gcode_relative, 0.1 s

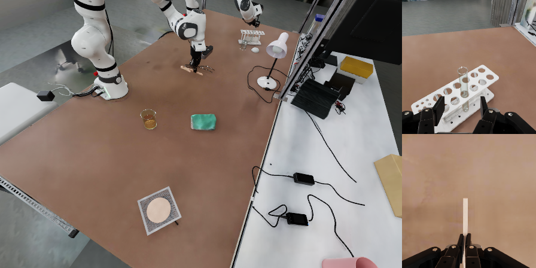R 375 -145 70, -1 -1 -100, -3 -100 1, 6. L 576 547 184, 15 81 -57, 98 -19 -1, 55. Camera 825 -1092 760, -20 55 -81, 90 43 7

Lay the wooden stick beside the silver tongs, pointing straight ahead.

T1 G91 G1 X-1.6 Y8.2 Z-12.4 A0.0 B0.0 C0.0 S0.4
T2 G91 G1 X0.0 Y0.0 Z0.0 A0.0 B0.0 C0.0 S54.4
